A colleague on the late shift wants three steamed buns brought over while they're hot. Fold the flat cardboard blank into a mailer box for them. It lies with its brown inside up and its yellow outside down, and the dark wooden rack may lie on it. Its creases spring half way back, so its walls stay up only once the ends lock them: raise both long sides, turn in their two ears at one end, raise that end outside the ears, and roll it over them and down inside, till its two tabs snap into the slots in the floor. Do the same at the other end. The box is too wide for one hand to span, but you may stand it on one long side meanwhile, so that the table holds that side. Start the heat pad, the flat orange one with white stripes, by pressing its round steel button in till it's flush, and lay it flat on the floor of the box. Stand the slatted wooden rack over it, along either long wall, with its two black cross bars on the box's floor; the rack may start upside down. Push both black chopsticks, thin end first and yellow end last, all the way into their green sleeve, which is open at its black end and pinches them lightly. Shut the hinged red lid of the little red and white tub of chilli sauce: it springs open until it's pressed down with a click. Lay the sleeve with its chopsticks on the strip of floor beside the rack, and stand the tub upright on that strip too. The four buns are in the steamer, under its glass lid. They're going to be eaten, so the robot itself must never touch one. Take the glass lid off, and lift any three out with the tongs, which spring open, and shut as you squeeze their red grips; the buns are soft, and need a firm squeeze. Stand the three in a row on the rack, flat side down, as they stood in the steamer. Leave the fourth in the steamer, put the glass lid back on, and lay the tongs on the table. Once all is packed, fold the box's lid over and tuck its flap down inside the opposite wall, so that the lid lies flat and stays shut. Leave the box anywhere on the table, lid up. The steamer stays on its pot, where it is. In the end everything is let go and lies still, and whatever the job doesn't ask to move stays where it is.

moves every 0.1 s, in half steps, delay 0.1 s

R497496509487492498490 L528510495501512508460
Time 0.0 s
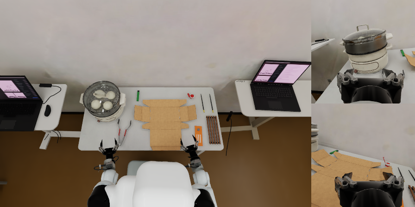C565 R556817333481525595596482524090e576770173 L408812326476530592596518519090e417767172

R491494519475484493490 L557520488502524518460
R495476523487488493493 L546526486499518511460e453480502
R495476523486486494500 L546526486499518511471e450482507
R491490519473482494500 L559524488502526518483
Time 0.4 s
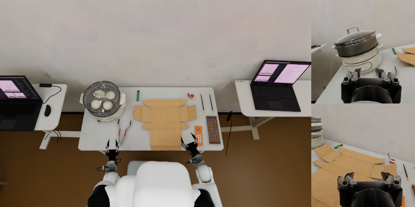C565 R554818335475540588593484533081e583770178 L416814325485526595596527508043e411764172

R497474524487488492500 L544526486499518511493
R495476525487486492500 L544524486499516511500
R490490522475482493500 L560524485500524519500
R498478528487488493500 L543522489500518513500
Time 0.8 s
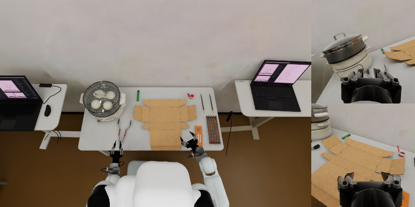C565 R553817337468556577588489545080e595770190 L427817323497524597592538494031e405763173

R498478528487488493500e580472582 L543522489499518511500
R490490520475482493500e660378636 L559524488502524518500
R503486524486486488500 L545520490502518512500
R501506529492478482500e584414606 L543520491499518511500
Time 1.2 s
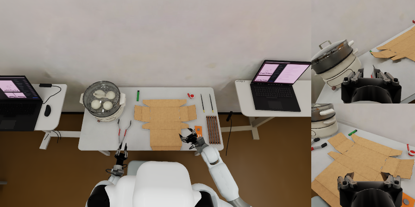C565 R550813342462565566584494554080e613762209 L437821321508524597586548481031e401762175

R475516539492472488500e551446614 L559522488502524518500
R491506537496480489500 L545518490502518512500
R490502541497480490500 L543522489499518511500
R476512543493474492500e507488594 L559524488502524518500
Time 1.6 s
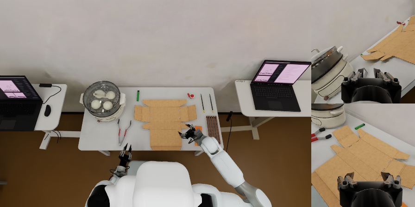C565 R547816347458572555573491567080e624752227 L446825319519524595577556470031e398763178

R488502542498484494500e508482573 L543520489500518513500
R489498545499482492500 L544520488499518511500
R474510544494474489500 L557524488502524518500
R478502543498484494500 L545520490502518512500
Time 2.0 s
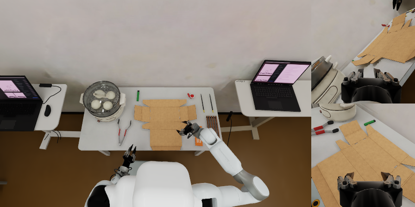C565 R543819354454577545561491579080e624751242 L457828317530526592565565460031e395765181

R478500545498482494500 L543518489502518512500
R472510544495474491500 L558524486502524518500
R475502541499482496500 L543518491499518511500
R471500543497482497500 L543518491499518511500
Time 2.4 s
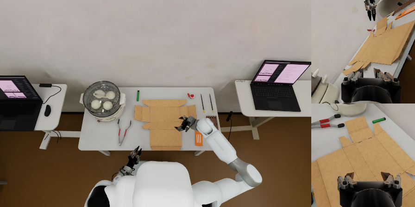C565 R538821361452580535548491587080e620752257 L467832315540529587552571453031e393767186

R470514545493474492500e466490591 L557524486502524518500
R473502540496482495500e476486570 L543518489502518512500
R475502541498482492500 L543518491502518512500
R472512544495474491500 L558526486502524518500
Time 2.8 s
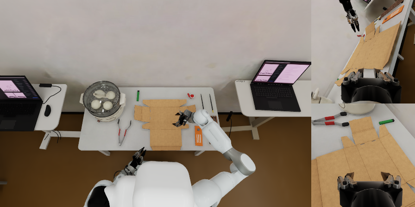C565 R534823368451584524534492594080e614751271 L476836313549532581537576447031e392770190

R472504538496482495500 L543516491500516513500
R474502538496484495500 L539514490499516511500
R475508533496480495500 L544516488502520512500
R472508536496482495500 L543516491502518512500
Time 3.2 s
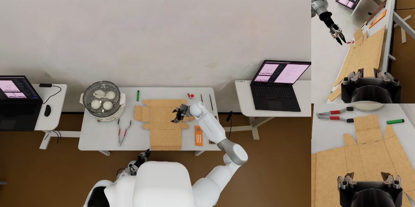C565 R529825375452587514519495598080e607750284 L486839311556537574521580444031e391773195

R482504522497490497500 L523512495501510508500
R485502519499490496500 L520508496500508506500
R488504516499490496500 L523512493500510506500
R485504517497490497500e475480535 L523508495502510506500
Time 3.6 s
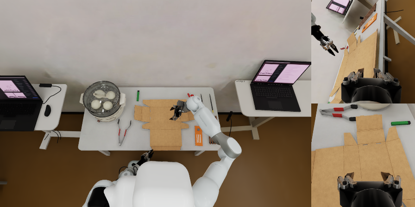C565 R526827379454588508510496599080e600749292 L492841309560541569511581443031e392776198

R488504514497492497500e479478532 L520508496500508506500
R492502515499494496500 L518506496499506504500
R491500511499494498500 L516504497501506504500
R491502511499494498500 L515506495501506504500
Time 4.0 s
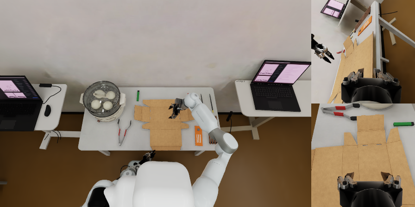C565 R524827382455589504505498600080e595746297 L496843309562543566505582443031e392778201

R493504511499494498500 L513508496499506504500
R494502508497494499500 L511506496
R495500504e493484513 L506502500
R497500503e500486506
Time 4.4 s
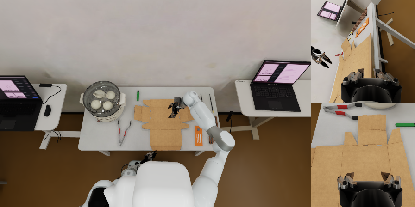C565 R523828384455589501501499600080e592745300 L498844308563544564502582443031e392779202

hold
hold
hold
hold
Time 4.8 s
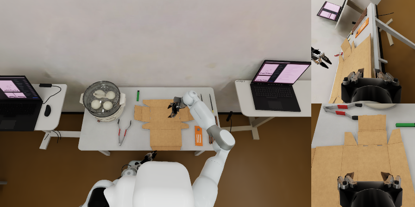C565 R523828384456590501501499600080e592743301 L498844308563544564502582443031e393779202

hold
L514510512
L524518524
L525518526
L512512513
L511510509
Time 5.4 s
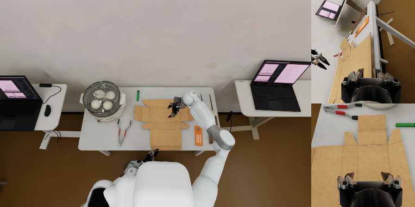C565 R523828384456590501501499600080e592743301 L502847312563544564502582443031e397783205

L514510512
L514508512
L511508509
L511508507
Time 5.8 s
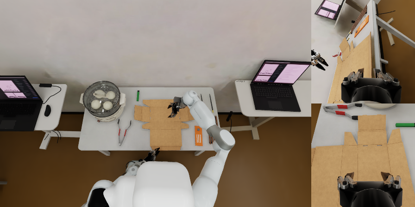C565 R523828384456590501501499600080e592743301 L505848314563544564502582443031e400785207

L511506509
L509506510
L509506508
L505504503500502500469
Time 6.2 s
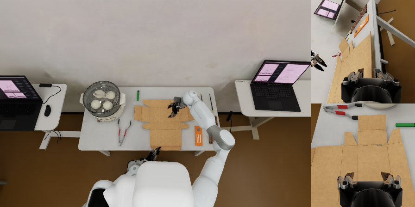C565 R523828384456590501501499600080e592743301 L507850316563544564502582443031e402787208

L502502499500502500469
L498500501500500500482
hold
hold
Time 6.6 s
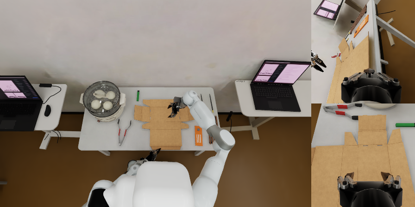C565 R523828384456590501501499600080e592743301 L507850316563544564501582443003e402787208

hold
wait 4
R500512500 L493498473492500501498
R500522500 L487498445483500499498
R499532496 L485496433480502498498
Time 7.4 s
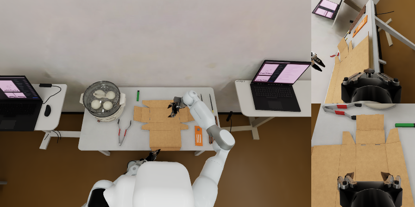C565 R523829384456590502501498600080e592744301 L506850313563547562501579439003e400786207

R501536496 L483494434479502500498
R501534496 L481496435479500500498
R501534496 L483494434481500500498
R499522496 L490496461489500499498
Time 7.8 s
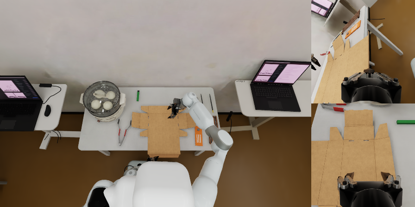C565 R523835384456590502501498600080e590746301 L503850299563555554501569428003e395780201

R501520496 L492496467489500499498
R501522497e500498500 L490498463487500500498
R501524497e500498500 L489498459487502500498
R504514499 L495498477492500501498
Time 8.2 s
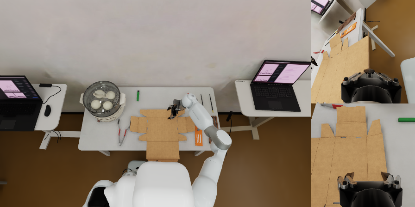C565 R523839384455590501501499600080e589747301 L501849292564559549501563422003e392776198

R500506500 L495500483494500502498
R500508500 L496498480494500500498
R499510498 L495500478494500500498
R499512498 L495500483494500500498
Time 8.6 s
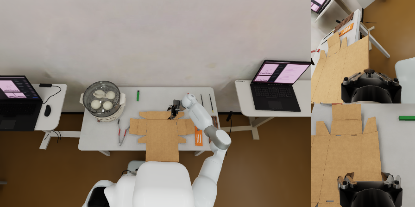C565 R523840384456590502501499600080e589747302 L500849287564562546501559419003e390774197

R499512496 L495500485
R501510496 L495500485496500501498
R501510496 L497500484494500500498
R501510497 L498498486
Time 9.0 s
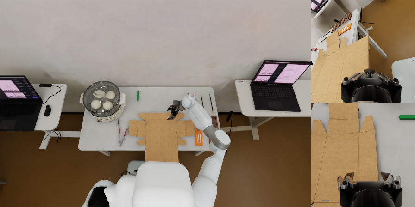C565 R523842384456590502501499600080e588747302 L499849284564564544501556417003e389772196

R501508497 L498500492
R501504497
R501504497
R499504498
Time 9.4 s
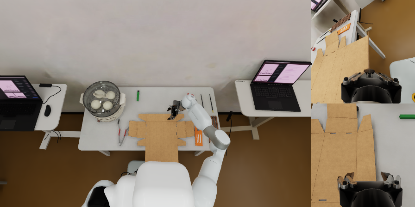C565 R523842384456590501501499600080e588748302 L498849283564564543501555416003e389772195

hold
hold
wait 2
R498506501
R496510499502502499500
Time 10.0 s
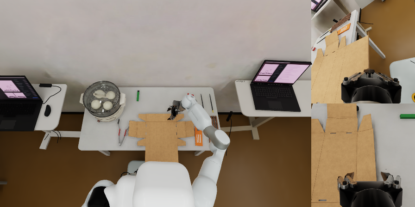C565 R523843384456590501501499600080e588748302 L498849283564564543501555416003e389772195

R496510499
R497510497
R499512503
R496510501
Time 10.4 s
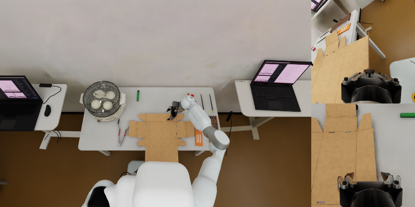C565 R522845384456590502502498600080e587749301 L498849283564564543501555416003e389772195

R494510500
R494510502
R496510501
R494510502
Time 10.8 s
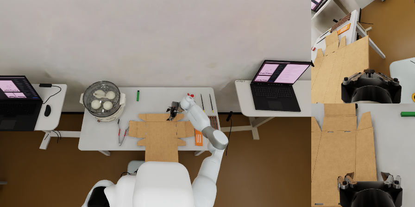C565 R521847384456590502502498600080e586750302 L498849283564564543501555416003e389772195

R494512502500502500500
R494510500
R496510499
R494510502
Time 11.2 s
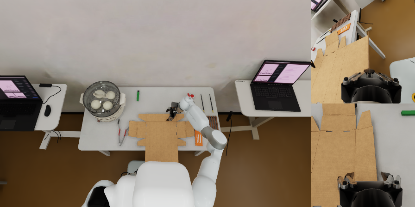C565 R520849385456590503502498600080e585751302 L498849283564564543501555416003e389772195

R496508501
R494510500
R492512501
R491510499
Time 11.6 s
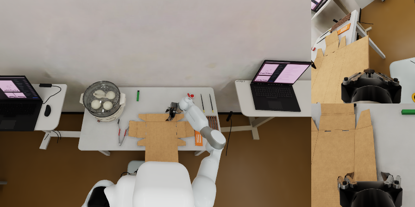C565 R519851385456590503503498600080e583752302 L498849283564564543501555416003e389772195

R491508499
R492510501
R492508501
R496506499
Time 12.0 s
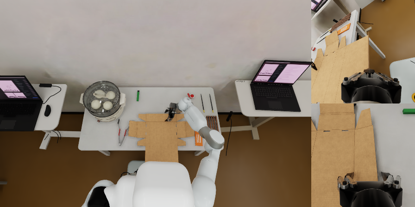C565 R518853385456590503502498600080e582752303 L498849283564564543501555416003e389772195

R498506501
R500508500
R500508500
R500508500
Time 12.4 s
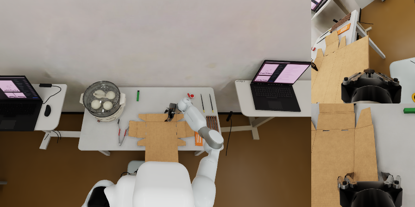C565 R517854385456590503502498600080e581753303 L498849283564564543501555416003e389772195

R500506500
R498506501
R498508501
R500500500
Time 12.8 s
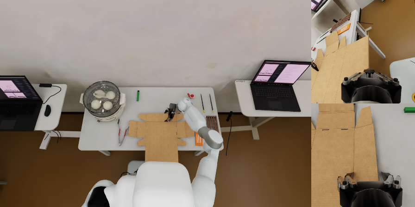C565 R517855385456590503502498600081e581753303 L498849283564564543501555416003e389772195

hold
R502500499
hold
hold
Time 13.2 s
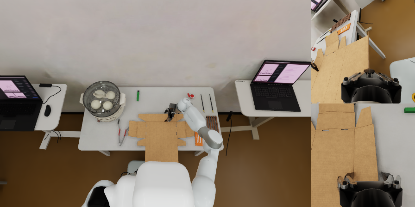C565 R517855385456590503502498600081e581753303 L498849283564564543501555416003e389772195

R505494488
R505490475
R504476474
R503462476
R500458473
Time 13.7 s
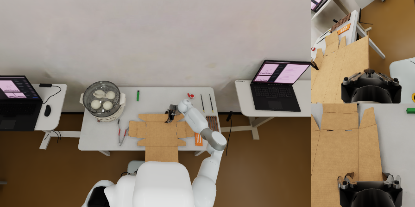C565 R518852381457590503503498600080e586753300 L498849283564564542501555416003e389772195

R501460468
R500466460
R499472456
R500480452
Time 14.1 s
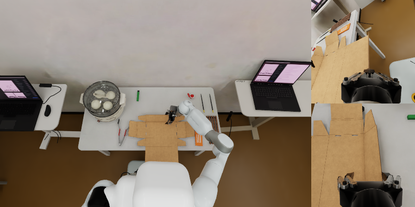C565 R518844375456590504503497600081e594750296 L498849283564564542501554416003e389772195

R500488452
R500494466
R501502489496500501484
R500506506498502501484
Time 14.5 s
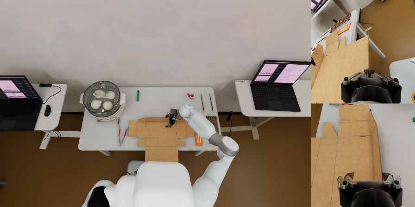C565 R518842368456590503502498600078e599750293 L498849283564564542501555416003e389772195

R498508513498500501474
R493508513499498503482
R493506513500500500474
R493506513500500500481
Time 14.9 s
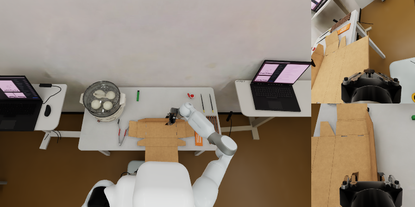C565 R518844370456590503503499600050e597750294 L498849283564564543501555416003e389772195

R493506513500500500473
R495506512500500500481
R494504508500498500489
R495504510500498500485
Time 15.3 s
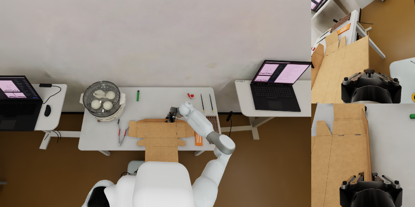C565 R518846373456590503503498600021e595751295 L498849283564564543501555416003e389772195

R495504510498500501487
R495502506498500501492
R494500502501498502492
R496500499501498502494
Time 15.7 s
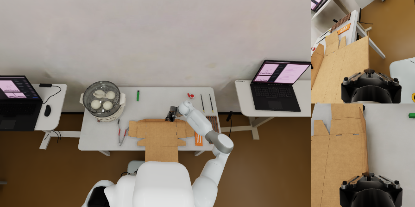C565 R518846375456590503503498600004e593751296 L498849283564564543501555416003e389772195

hold
hold
hold
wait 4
L500500500500500500523
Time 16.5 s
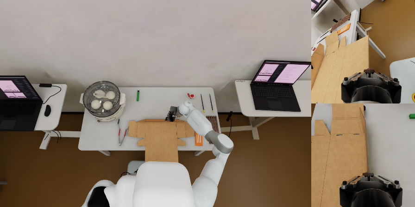C565 R518846375456590503503498600003e593751296 L498849283564564543501555416003e389772195

L500500500500500500523
L500500500500500500518
L500500500500500500505
hold
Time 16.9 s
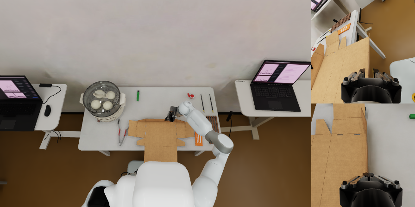C565 R517846374456590502503499600003e593751296 L498849283564564543501555416024e388771195

hold
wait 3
R500480519516500499498 L482482489
R501460535533500498498 L466466477
R505450534537498499498 L464466499507510508476
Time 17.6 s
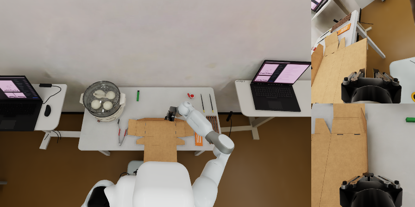C565 R516844378456589510502490599003e595751295 L496847281564564543501555416024e386770195

R510454531535498499498 L472474524516520516476
R508458527536500501498 L471474541522524518486
R507458523538500501498 L473476536521524519500
R508464512537498499498 L474476538521524519500
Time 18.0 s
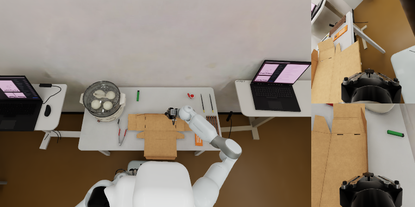C565 R516833386456583535502462593003e603750288 L490842285562567541483562424000e378765201

R507466508537498499498 L476474537521524519500
R507470483535500499498 L473478536521524519500
R506472460535500499498 L473476536520524517500
R506478446535500499498 L472480536521524519500
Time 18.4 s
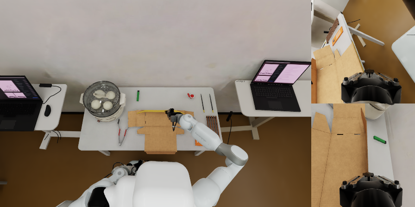C565 R516825387456569557501437578003e610751278 L484838292560569540462569439000e372763209

R507484443534500500498e535514426 L473480540521524519500
R506492439534500500498e528514428 L475484539521524519500
R506494439534500500498 L473488542521522519500
R505500437534500500498 L473492542519522519500
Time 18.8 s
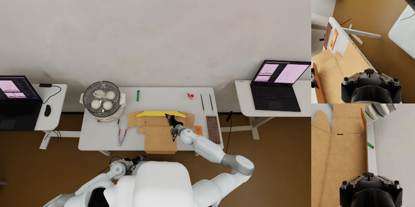C565 R517818378456550575501417556003e616753265 L479835300557571540443570458000e368760217

R505504437533500498498 L475496541519524519500
R505510436533500498498 L473502542521524519500
R503512436534500500498 L473508542521524519500
R504520438531500499498 L475510541519522519500
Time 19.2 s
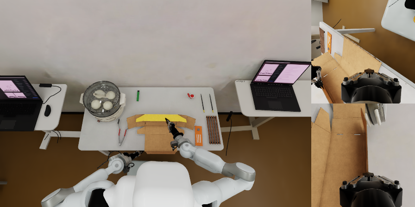C565 R517814368456526586502405530003e618756256 L474834309555573541428566480000e365759224

R504524438531500499498e484544457 L476512543519522519500
R502526441534500500498e477552455 L478512543519524519500
R503530442532502501498 L476514543519522519500
R499528465515502500498 L478512543519522519500
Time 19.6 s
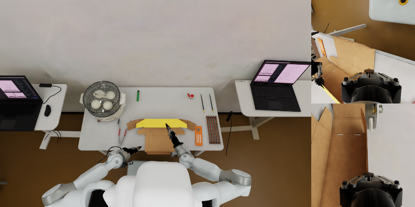C565 R517814356456501590502400502003e616763249 L470835317552574543417556502000e365759229

R498524486 L477514541519524519500
R499506498 L478514543519524519500
L475516541519522519500
Re497508484 L476514543519522519500
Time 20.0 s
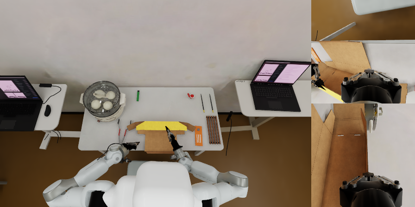C565 R517817353456498590501400499003e613767247 L466837326549575545413542525000e364759235

Re496508482 L475514541519522519500
R502504499 L476512543519522519500
L475516539517522520500
L477514539516520518500
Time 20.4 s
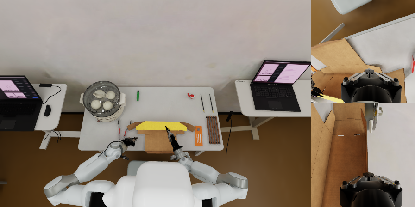C565 R517817353456498590501400499003e613768245 L462840335546574548414525545000e364759240

L481512531513518515500
L484510524510514512500
Re496508482 L487508512506508506500
Re496508482 L490508509504506507500
